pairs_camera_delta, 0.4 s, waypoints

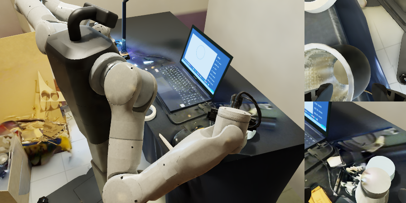R 267 56 824, 32 -7 95, 93 24 -29, 82. L -151 -127 1230, 30 80 52, -95 25 17, 36. Camera 853, 0 -74 -68

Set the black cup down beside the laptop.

L: position x=+8 y=+20 z=+15 rotation rx=+0.2 ry=-0.2 rz=+0.0 grip=-1
